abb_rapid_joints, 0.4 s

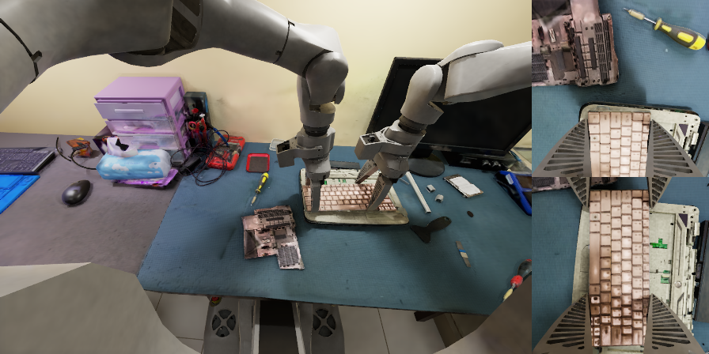R joints 49 -63 -141 -113 31 -32 52, 308 -280 59, 0 11 -99, 100 3 0, 96. L joints -32 -2 115 -79 98 -59 24, 302 -114 58, 1 -11 -99, 100 3 0, 97. Base. Head 0 44. Camera -119 24 571, 70 0 -72, 0 -100 -1
T_ROB_R: MoveAbsJ [49.3,-62.8,-141.3,-112.9,31.3,-32.4,51.8], vmax, fine, tool0;
T_ROB_R: g_MoveTo 96.2;
T_ROB_L: MoveAbsJ [-32.3,-2.5,115.2,-79.0,97.8,-58.9,24.0], vmax, fine, tool0;
T_ROB_L: g_MoveTo 97.3;
Set_base [0.0,0.0,0.0];
Set_head [0.0,44.3];

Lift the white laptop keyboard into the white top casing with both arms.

T_ROB_R: g_MoveTo 56.2;
T_ROB_L: g_MoveTo 58.2;
Set_base [19.0,-0.8,-1.4];
Set_head [0.0,44.1];
